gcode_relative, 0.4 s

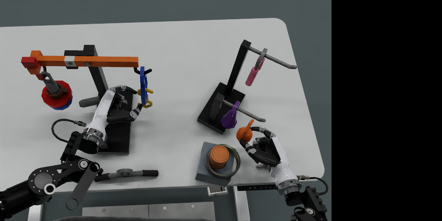R 373 -282 109, 66 65 37, 75 -58 -32, 42, tips -68 108 188, -75 173 204, -73 119 151, -92 124 140, -112 128 130. L 488 3 136, 33 -94 0, 94 33 0, 34, tips 49 110 185, 52 181 195, 53 127 144, 74 131 135, 95 135 126. Camera 82 -48 894, 44 -3 -90, -7 -100 0

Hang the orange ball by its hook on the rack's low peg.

T1 G91 G1 X15.4 Y-9.0 Z2.0 A1.2 B-1.6 C2.4 S0.0
T2 G91 G1 X0.3 Y0.9 Z-0.2 A0.0 B0.0 C0.0 S31.7
